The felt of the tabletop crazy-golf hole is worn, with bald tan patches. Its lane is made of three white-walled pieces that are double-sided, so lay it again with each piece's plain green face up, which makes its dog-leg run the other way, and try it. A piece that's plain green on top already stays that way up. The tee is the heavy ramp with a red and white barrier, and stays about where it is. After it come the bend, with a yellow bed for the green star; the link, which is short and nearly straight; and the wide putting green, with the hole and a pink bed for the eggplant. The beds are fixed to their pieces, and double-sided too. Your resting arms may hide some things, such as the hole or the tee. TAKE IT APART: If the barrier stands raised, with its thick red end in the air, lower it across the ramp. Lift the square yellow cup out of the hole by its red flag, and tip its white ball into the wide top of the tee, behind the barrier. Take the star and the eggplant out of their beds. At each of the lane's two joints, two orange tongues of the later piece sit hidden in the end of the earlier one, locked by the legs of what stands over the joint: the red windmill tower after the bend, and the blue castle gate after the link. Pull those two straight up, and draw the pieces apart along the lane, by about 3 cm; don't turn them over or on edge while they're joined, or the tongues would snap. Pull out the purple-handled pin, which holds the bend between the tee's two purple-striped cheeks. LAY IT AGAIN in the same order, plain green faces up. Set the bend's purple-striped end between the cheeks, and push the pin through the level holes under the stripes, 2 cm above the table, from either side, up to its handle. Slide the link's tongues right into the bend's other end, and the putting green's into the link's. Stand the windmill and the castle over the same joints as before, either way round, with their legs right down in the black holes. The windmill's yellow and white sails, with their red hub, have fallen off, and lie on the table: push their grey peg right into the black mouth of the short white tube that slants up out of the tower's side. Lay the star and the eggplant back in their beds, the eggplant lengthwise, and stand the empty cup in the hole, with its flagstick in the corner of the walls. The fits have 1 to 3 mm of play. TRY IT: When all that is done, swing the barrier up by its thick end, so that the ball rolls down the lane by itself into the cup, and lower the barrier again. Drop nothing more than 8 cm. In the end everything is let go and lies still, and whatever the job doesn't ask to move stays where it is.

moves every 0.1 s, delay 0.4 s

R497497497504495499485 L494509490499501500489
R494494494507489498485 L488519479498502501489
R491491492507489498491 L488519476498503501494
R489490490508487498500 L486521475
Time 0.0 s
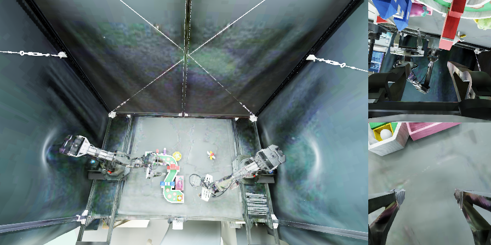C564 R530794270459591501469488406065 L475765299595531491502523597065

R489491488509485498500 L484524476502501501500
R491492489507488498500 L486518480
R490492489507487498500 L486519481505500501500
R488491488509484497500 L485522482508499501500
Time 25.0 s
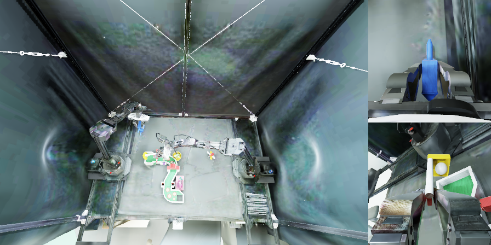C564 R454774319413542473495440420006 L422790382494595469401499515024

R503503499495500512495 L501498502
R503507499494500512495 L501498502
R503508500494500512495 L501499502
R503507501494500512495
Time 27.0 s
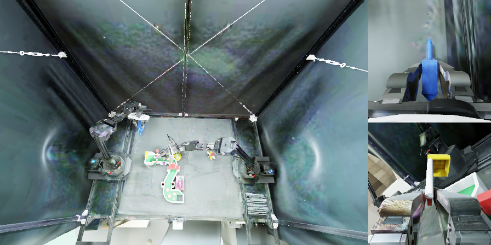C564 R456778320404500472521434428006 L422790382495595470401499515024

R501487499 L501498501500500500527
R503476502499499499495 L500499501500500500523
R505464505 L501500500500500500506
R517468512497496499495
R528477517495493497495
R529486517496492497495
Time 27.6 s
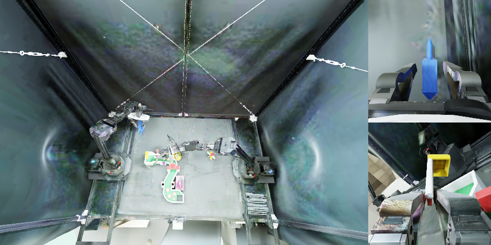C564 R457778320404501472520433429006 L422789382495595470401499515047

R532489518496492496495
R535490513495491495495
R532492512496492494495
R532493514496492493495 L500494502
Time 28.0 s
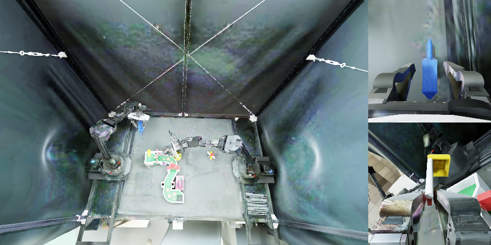C564 R463772324406503466521428434006 L422789382495595470401499515050

R535495513496492491495 L499488505
R532495513497493492495 L499487505
R533496515497494490495 L508487500
R535497514496493488495 L516487494502499500500
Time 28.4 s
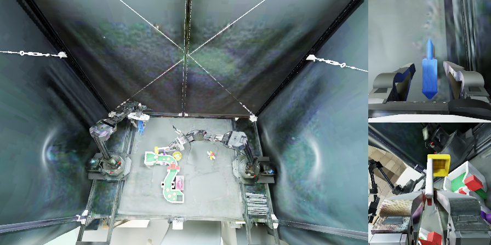C564 R475773329410508457521422441006 L422789382495595470401499515050

R530496513498494489495 L517488492
R527497513499496489495 L526491485
R526496511499497489495 L530494480503500499500
R527496512498497488495 L535497474
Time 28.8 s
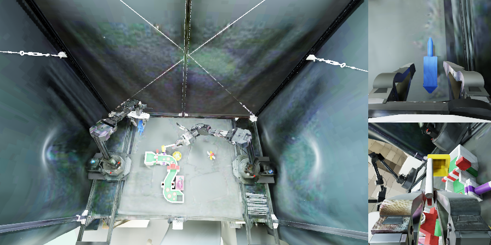C564 R486774334415517449515416448006 L423786383494595469401498514050

R526496513499498488495 L535499471502500499500
R525496514500499488495 L534499470502500500500
R524495514500499489495 L533500471
R515494510501499493495 L523499479
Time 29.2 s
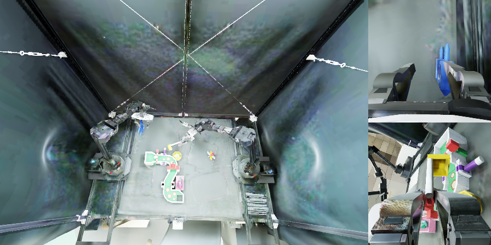C564 R497775339422527444504412452006 L432784379494596471401498512050

R514494511501500493495 L523499479501500499500
R516494512501500491495 L526499478
R519495514501501489495 L532499474502499499500
R513494512501501493495 L525499479
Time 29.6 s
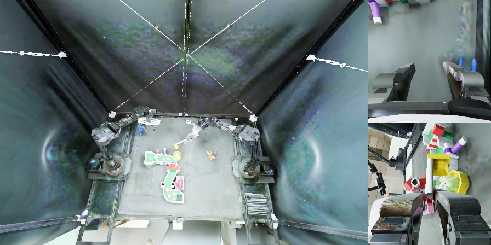C564 R506777343428537442490411456006 L444784370494596473401498512050

R512494512502502493495 L526499480
R515495512501502490495 L529498479501499498500
R518494513502502489495 L534499475
R512493512502502493495 L526500480
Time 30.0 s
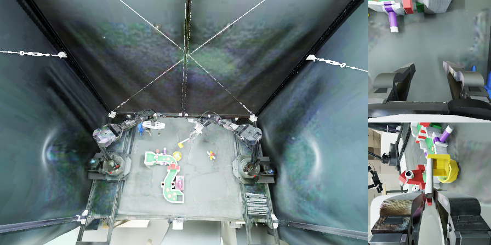C564 R513777346433545441479412457006 L452784363495597475401498510050

R511494512502502493495 L525500481
R513495512502503491495 L528501479501499500500
R517495514502504489495 L534500475
R511495512502503493495 L525500479
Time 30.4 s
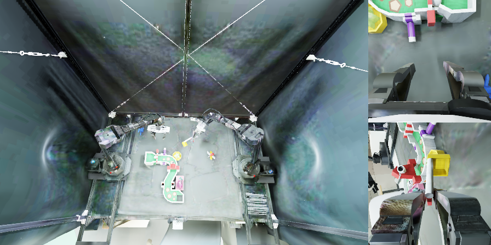C564 R519778349439553441467415459006 L462784356497597476400499508050

R511495512503503493495 L525500479500500499500
R513495512503504491495 L528501479
R515495514503505489495 L534500475500499498500
R511495511502503493495 L526500478
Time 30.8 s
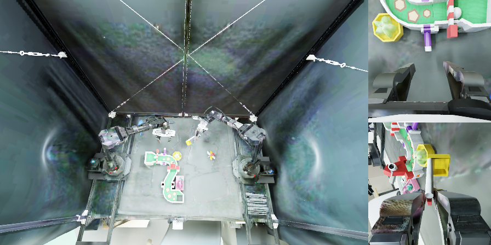C564 R525779352444560442455420461006 L471784349497597476400499507050

R511495512503504492495 L525502479499500499500
R513496512503505490495 L527503478
R515496514503506489495 L530504474499499500500
R519496516504507487495 L526510474
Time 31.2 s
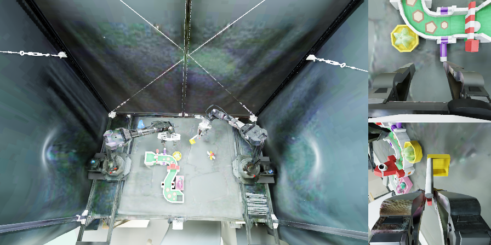C564 R531780354450566444443426463006 L481785342498597476400500505050

R523496518504508484495 L521517477
R525496520505510483495 L512513486
R524496519505510483495 L506505493
R524496519506510483495 L503500497
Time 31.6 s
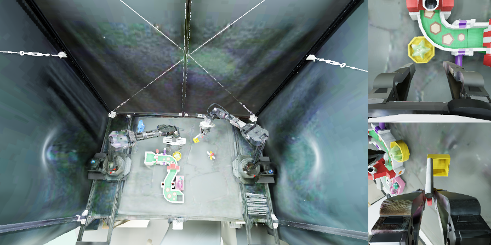C564 R537781357457573447432435466006 L490787334499597475400500503050

R524496519506511483495 L502498499
R523496518506512484495 L501499498
R523496520506512484495 L501498498
R523497519507512484495 L501499498
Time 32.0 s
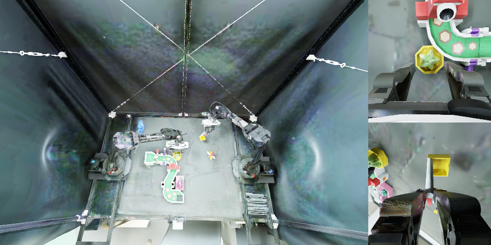C564 R547782362469582452415453474006 L493791330499597475400500504050

R523497519507512484495 L501499498
R522498519508512485495 L502498498
R519500517507511487495 L501499498
R514500514506508490495 L501498498
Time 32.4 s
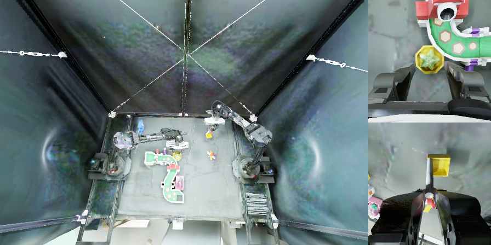C564 R556782366482589458404474485006 L494791330499597475400500504050

R508502510505505494495 L501498498
R504505508504503497495 L501498497
R501507507503503498495 L501498498
R502509505502503498495 L501499498
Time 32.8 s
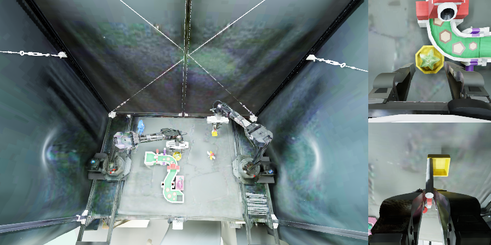C564 R564784370495593464400493497006 L494791330499597475400500503050

R502510504502503498495 L501499498
R502512502501502498495 L501499498
R502512502501502498495
R502509503
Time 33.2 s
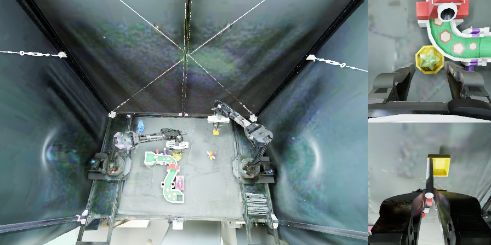C564 R566785372497594467400497500006 L494791330499597475400500503050

R501506503
R501504503
R500504502
R500503502
